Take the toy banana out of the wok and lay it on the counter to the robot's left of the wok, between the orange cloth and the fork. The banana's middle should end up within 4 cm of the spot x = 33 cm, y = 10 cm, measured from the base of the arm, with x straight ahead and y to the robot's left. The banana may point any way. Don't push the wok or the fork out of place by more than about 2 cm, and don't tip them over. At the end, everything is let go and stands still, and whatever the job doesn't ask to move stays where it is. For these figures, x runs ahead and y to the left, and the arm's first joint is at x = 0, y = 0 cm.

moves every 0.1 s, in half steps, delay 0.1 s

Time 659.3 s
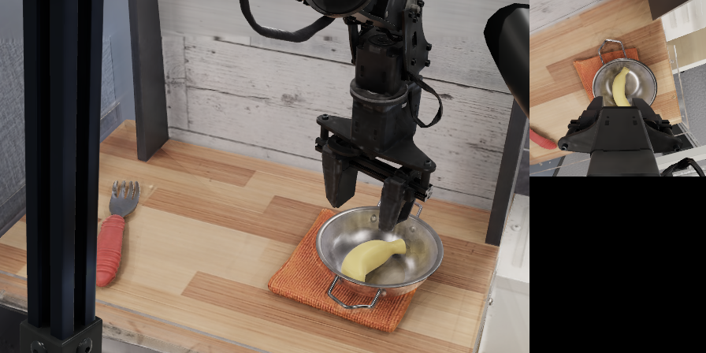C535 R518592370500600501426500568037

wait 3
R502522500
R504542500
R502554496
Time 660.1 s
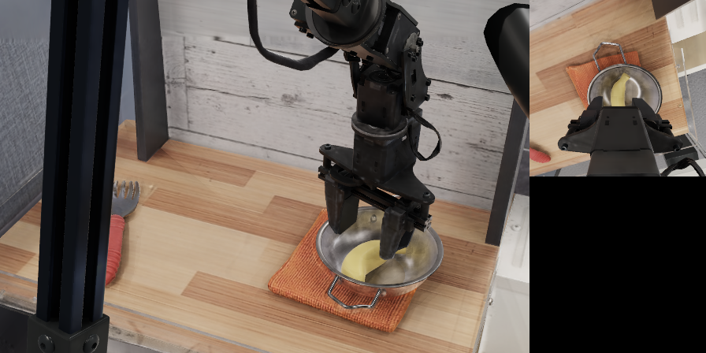C535 R519600371501600502427500568037

R498530496
R500514500500498500463
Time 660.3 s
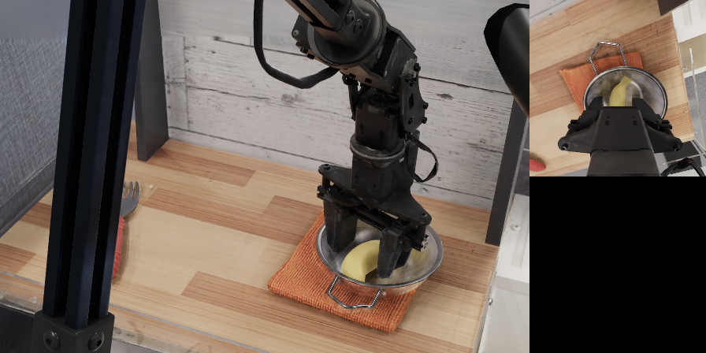C535 R519604370500600501427500569037

R498506500500498500463
R500500500500498500478
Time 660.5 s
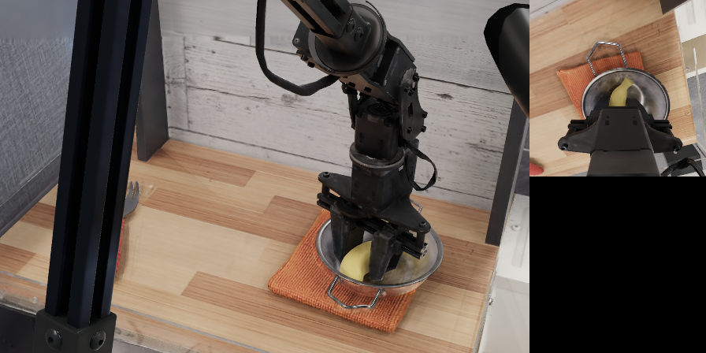C535 R519605370500600501427500568021

R500500500500498500481
R500500498498498500481
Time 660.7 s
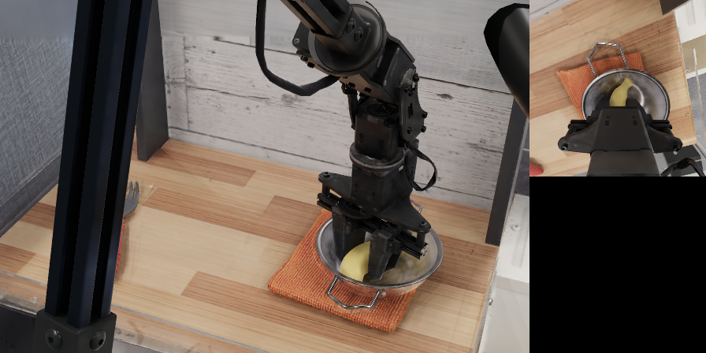C535 R519605370501600501427500568019

R500500500498498500482
R504490504
R507478509
R503460506
R501444508
